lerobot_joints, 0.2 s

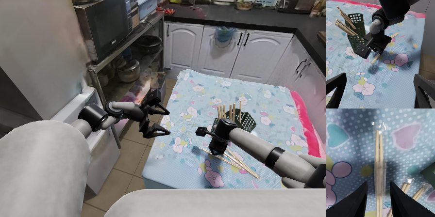R joints -12 31 -39 -95 -32 64 -58, 453 -192 45, -1 1 -100, 84 -54 -1, 29. L joints 2 52 -13 -129 18 16 -64, 433 43 283, 1 -89 -45, -100 0 -1, 89. Torso joints 623. Base. Camera 64 58 730, 70 0 -71, 0 -100 0
{"right_j1.pos": -12.3, "right_j2.pos": 31.5, "right_j3.pos": -39.1, "right_j4.pos": -95.2, "right_j5.pos": -31.7, "right_j6.pos": 64.2, "right_j7.pos": -58.0, "right_grip.pos": 33, "left_j1.pos": 2.2, "left_j2.pos": 51.9, "left_j3.pos": -12.6, "left_j4.pos": -128.6, "left_j5.pos": 17.7, "left_j6.pos": 15.5, "left_j7.pos": -64.1, "left_grip.pos": 99, "t1.pos": 623.2, "forward.pos": 0.0, "left.pos": 0.0, "turn_left.pos": 0.0}

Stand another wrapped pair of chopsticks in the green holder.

{"right_j1.pos": -12.3, "right_j2.pos": 31.5, "right_j3.pos": -39.1, "right_j4.pos": -95.0, "right_j5.pos": -31.7, "right_j6.pos": 64.1, "right_j7.pos": -57.9, "right_grip.pos": 34, "left_j1.pos": 2.2, "left_j2.pos": 51.9, "left_j3.pos": -12.6, "left_j4.pos": -128.6, "left_j5.pos": 17.7, "left_j6.pos": 15.5, "left_j7.pos": -64.1, "left_grip.pos": 99, "t1.pos": 623.2, "forward.pos": 0.0, "left.pos": 0.0, "turn_left.pos": 0.0}
